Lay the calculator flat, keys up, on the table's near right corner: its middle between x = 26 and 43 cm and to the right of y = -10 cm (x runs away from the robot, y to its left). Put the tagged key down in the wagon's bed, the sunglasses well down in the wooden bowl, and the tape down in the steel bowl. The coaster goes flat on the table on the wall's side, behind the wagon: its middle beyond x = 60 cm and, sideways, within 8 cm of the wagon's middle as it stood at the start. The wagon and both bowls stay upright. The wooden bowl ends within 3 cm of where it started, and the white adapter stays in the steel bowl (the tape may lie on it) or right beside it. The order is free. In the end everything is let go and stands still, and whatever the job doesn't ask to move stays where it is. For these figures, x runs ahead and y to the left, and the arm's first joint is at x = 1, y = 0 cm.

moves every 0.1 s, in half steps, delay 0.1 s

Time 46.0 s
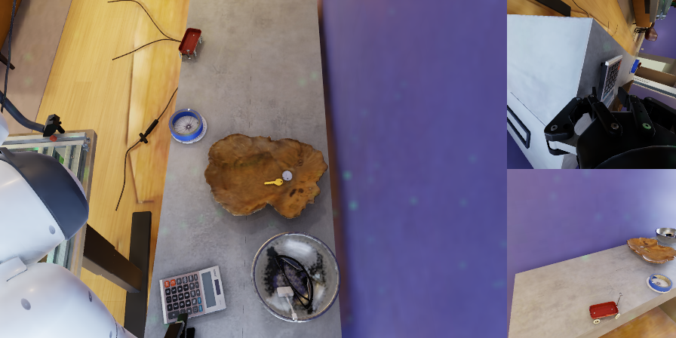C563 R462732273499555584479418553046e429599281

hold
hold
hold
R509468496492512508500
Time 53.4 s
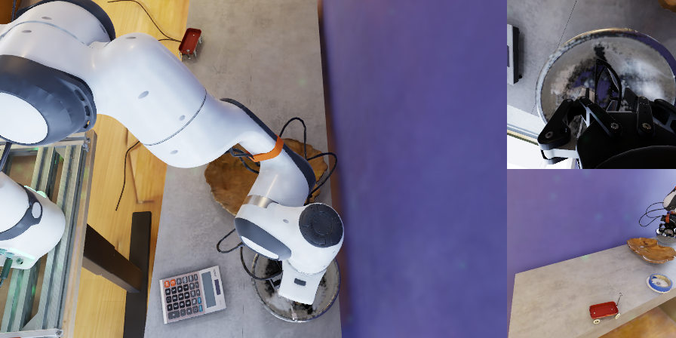C563 R524733297498600499589502545068e440594333

hold
hold
hold
hold
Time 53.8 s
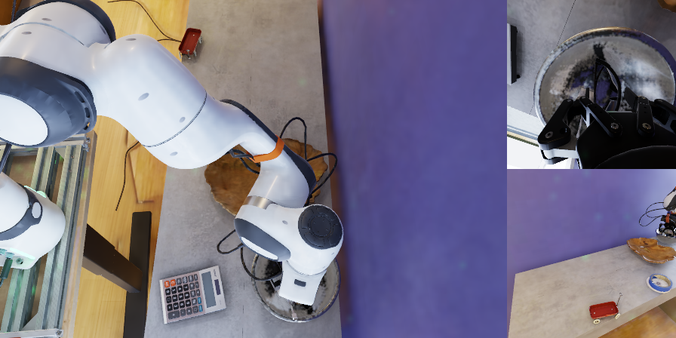C563 R524733297499600500589501546068e440594332

hold
hold
hold
hold
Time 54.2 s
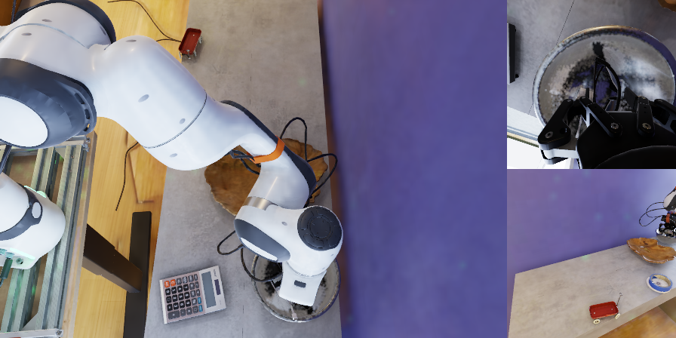C563 R525733297500600500589500546068e440594332

R498498500500500500460
R498498500500500500460
R498498500500500500460
R498498500500500500460
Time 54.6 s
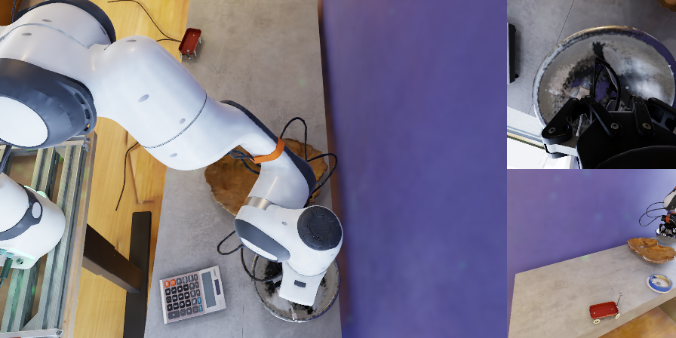C563 R525733297500600500589500546053e440594332

R498498500500500500460
R498498500500500500460
R498498500500500500460
hold
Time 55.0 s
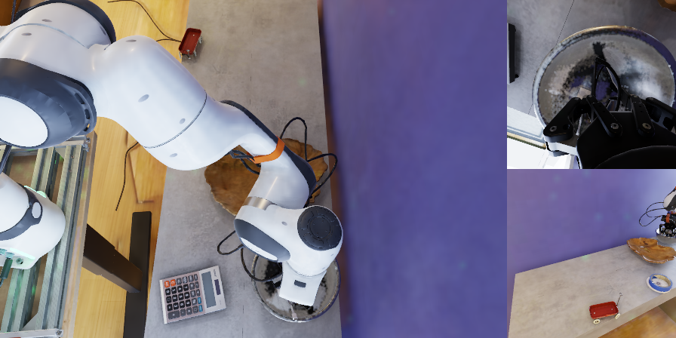C563 R525733297500600500589500546050e439592332

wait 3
R498468500
R498436500
R496406499
R489386498
R484378500
R480380503499502506490
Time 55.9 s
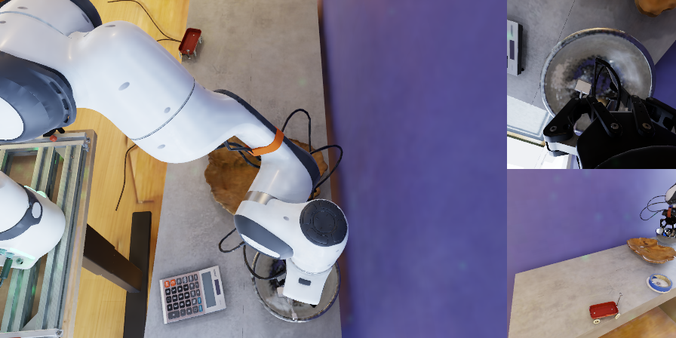C563 R527722297503600501588497547050e436588331

R478416503498504507490
R478450503498504507490
R478482501496504507490
R479498499496504507490
